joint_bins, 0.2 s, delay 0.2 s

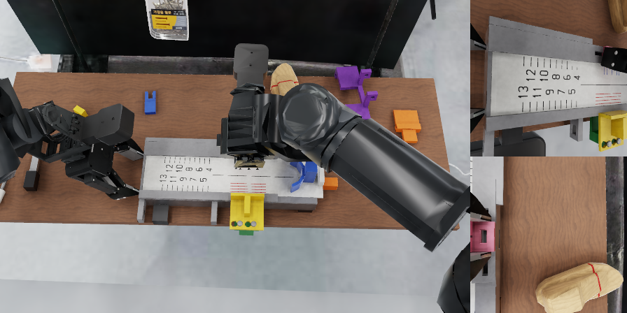R joints -59 -15 74 -65 -121 38 -66, 520 -26 158, 28 1 -96, 3 -100 0, 33. L joints -69 44 -105 -74 40 7 -42, 483 165 121, 2 -57 -82, -100 -4 0, 62. Camera 144 -27 936, 42 2 -91, 5 -100 0

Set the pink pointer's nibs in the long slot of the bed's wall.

128 128 129 128 129 129 129 114 128 128 128 128 128 128 128 147
